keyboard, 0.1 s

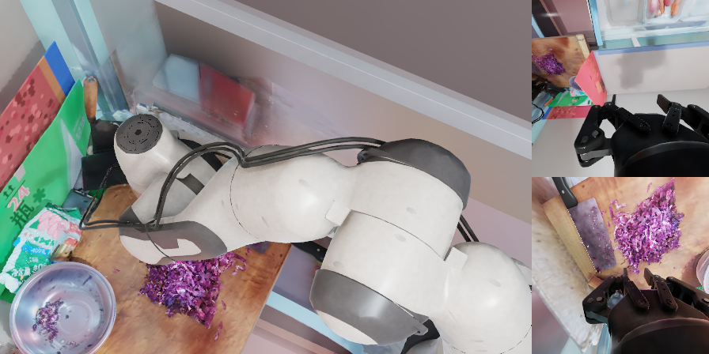R -180 1173 444, 0 100 0, -74 0 -68, 41. L -255 851 -179, -45 87 21, -47 -3 -88, 88. Camera 1250, 0 91 41, 100 0 0

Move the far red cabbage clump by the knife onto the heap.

R> a3 f9 w1 x1
